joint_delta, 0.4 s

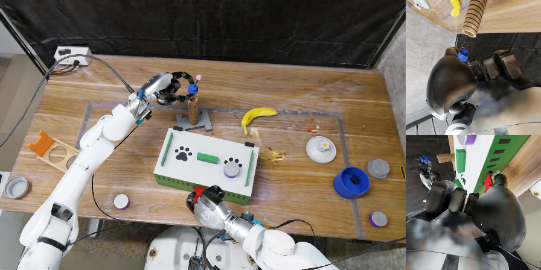R joints -67 -62 -28 -147 -97 15 15, 355 -7 135, 67 2 -74, -32 -90 -31, 63, tips -35 -125 242, -32 -200 243, -7 -144 142, 13 -146 137, 32 -150 128. L joints 22 34 39 -66 4 -26 -7, 693 60 230, 12 -86 -49, 98 2 20, 29, tips -33 150 231, -35 190 233, -12 153 144, 5 159 133, 24 162 123. Camera 111 -8 1038, 46 2 -89, 5 -100 0

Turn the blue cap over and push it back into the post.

R498510580514706457551504t500500500i500500500 L497554516383639566546471
